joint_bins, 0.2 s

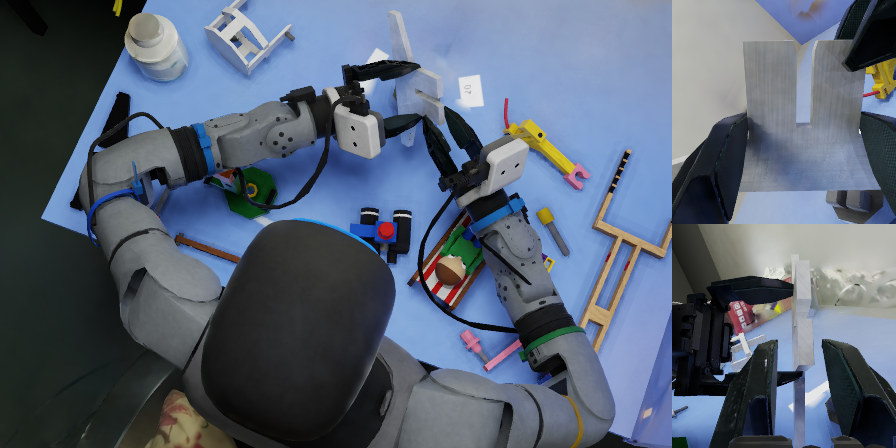R joints -27 -43 45 -4 64 -16 15, 321 -31 165, 64 76 8, 75 -60 -27, 25. L joints -45 56 -57 -5 -12 -6 2, 343 9 161, 62 -78 -10, -57 -36 -74, 60. Camera -14 -32 1008, 20 8 -98, 36 -93 0

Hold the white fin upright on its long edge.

127 130 128 129 128 128 127 77 128 128 128 128 128 128 128 60
